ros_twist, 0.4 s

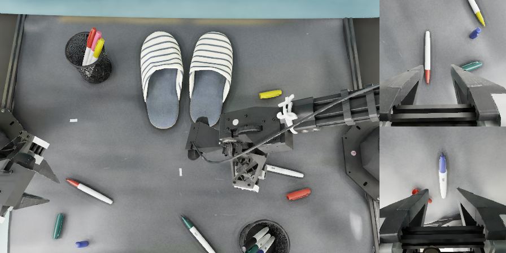R -24 -172 60, -9 -42 -90, 97 -22 0, 33. L -99 249 145, -22 -48 -85, -91 41 0, 32. Camera -159 -21 784, 28 1 -96, 2 -100 -1

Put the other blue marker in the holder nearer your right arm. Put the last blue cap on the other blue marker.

right_twist: {linear: {x: 0.000, y: 0.000, z: 0.000}, angular: {x: 0.00, y: 0.00, z: 0.00}}
right_gripper: {position: 0.033}
left_twist: {linear: {x: -0.101, y: -0.013, z: -0.037}, angular: {x: 0.08, y: -0.04, z: -0.32}}
left_gripper: {position: 0.033}
